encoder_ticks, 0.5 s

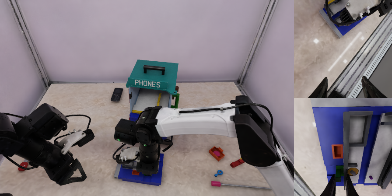R joints 68 130 107 -67 1 -12, 166 3 45, 0 -1 -100, 99 -17 0, 17. L joints -50 53 46 -58 13 -9, 110 212 150, 9 -45 -89, -71 -65 26, 59. Camera -174 19 664, 76 -2 -65, -2 -100 0
2822,3522,3260,1282,2058,1908,17,1483,2656,2571,1393,2195,1950,59

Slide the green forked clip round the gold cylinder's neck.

2851,3506,3236,1294,2058,1987,14,1483,2656,2571,1393,2195,1950,60
